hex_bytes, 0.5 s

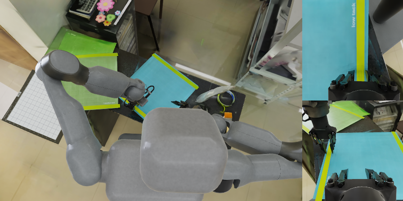R 112 1108 333, -56 67 49, 66 0 75, 45. L -75 1195 347, 0 100 0, -66 -1 -75, 29. Camera 1209, 1 95 31, 100 -1 0

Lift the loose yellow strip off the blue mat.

8008008008008008007DF80C7F8806800800800D9C
